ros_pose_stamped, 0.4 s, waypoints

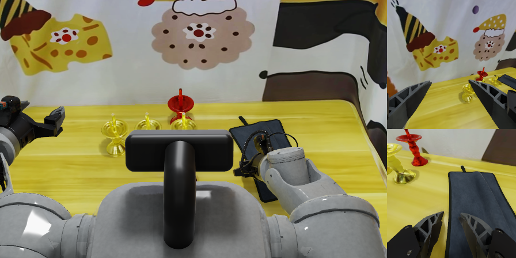R 497 -168 13, 69 19 -69, 27 -96 0, 35. L 462 318 250, 94 -21 -27, -22 -98 0, 79. Camera -321 -19 969, 71 0 -71, 1 -100 0
right_pose: {position: {x: 0.4975, y: -0.1680, z: 0.0132}, orientation: {x: -0.912, y: -0.123, z: -0.388, w: 0.054}}
right_gripper: {position: 0.0352}
left_pose: {position: {x: 0.4619, y: 0.3182, z: 0.2498}, orientation: {x: 0.793, y: -0.089, z: 0.599, w: 0.068}}
left_gripper: {position: 0.0788}

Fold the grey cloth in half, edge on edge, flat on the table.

right_pose: {position: {x: 0.4993, y: -0.1680, z: 0.0124}, orientation: {x: -0.911, y: -0.125, z: -0.389, w: 0.057}}
right_gripper: {position: 0.0350}
